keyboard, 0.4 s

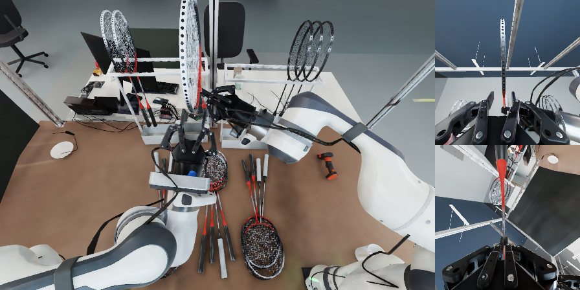R -37 379 465, -88 -26 39, -47 49 -73, 7. L -48 340 330, 12 -57 81, 99 5 -11, 47. Camera 1116, 2 81 58, 100 -3 0

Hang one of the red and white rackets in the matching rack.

R> x7 L> d1 r9 w15 q1 l1 x5
